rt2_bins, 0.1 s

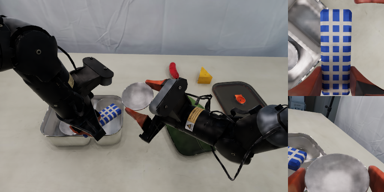R 317 -3 157, 62 76 -18, 77 -55 32, 78. L 246 107 142, 16 -17 -97, -72 -70 0, 33. Camera -7 -6 485, 71 -1 -70, 1 -100 2

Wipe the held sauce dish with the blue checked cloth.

0 129 121 127 128 133 126 89 122 132 128 129 128 128 204
